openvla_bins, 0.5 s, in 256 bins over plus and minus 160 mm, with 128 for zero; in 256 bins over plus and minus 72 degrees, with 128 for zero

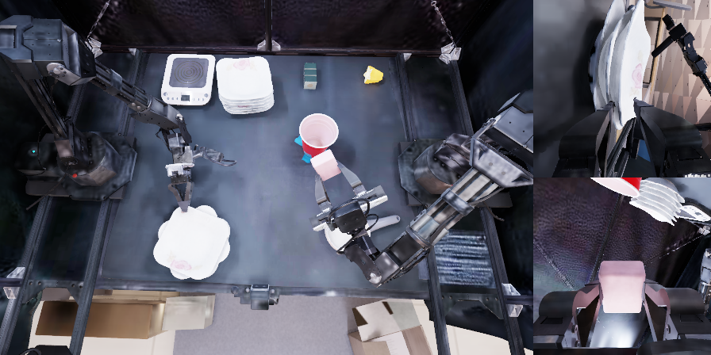R 127 -17 624, -35 -87 34, -87 44 23, 35. L -206 76 764, 16 99 1, 12 -1 -99, 19. Camera 805, -1 -35 -94

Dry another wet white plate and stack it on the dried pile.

128 128 128 128 128 128 0 128 128 128 128 128 128 0
